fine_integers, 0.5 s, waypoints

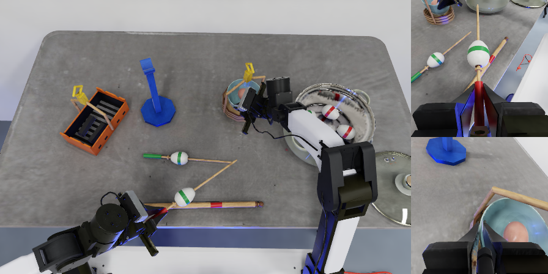R 498 -114 73, 45 59 -67, 89 -39 25, 5. L 147 97 128, 46 -63 -62, -81 -59 1, 12. Camera -6 -1 852, 45 -1 -89, 1 -100 2
49785,-11367,7294,-21558,-15775,-11481,458,14736,9726,12752,22486,-11359,10747,1238

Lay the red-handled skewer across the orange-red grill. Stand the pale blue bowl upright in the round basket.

50084,-11520,5491,-21751,-15717,-11460,0,15075,9708,13195,22440,-11276,11012,0
